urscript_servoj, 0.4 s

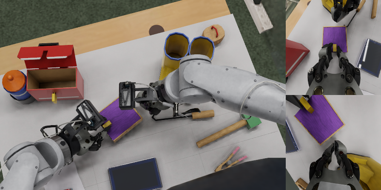R joints -28 -60 6 -77 -37 -23 41, 435 -32 46, 12 49 -86, 97 -26 -1, 0. L joints 69 -54 -50 -87 64 -36 -17, 398 89 66, 31 -74 -60, -92 -40 1, 12. Camera 193 38 1048, 26 -7 -96, -28 -96 0
servoj([-0.4937, -1.0431, 0.1108, -1.3385, -0.6430, -0.4012, 0.7184]) # right
rq_move(255) # right
servoj([1.2083, -0.9454, -0.8676, -1.5201, 1.1242, -0.6204, -0.2967]) # left
rq_move(230) # left

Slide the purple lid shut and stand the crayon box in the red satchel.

servoj([-0.4241, -0.7866, 0.0667, -1.5472, -0.9263, -0.7872, 0.4658]) # right
rq_move(221) # right
servoj([1.0640, -0.9102, -0.8212, -1.8256, 1.3062, -0.6670, -0.4472]) # left
rq_move(255) # left
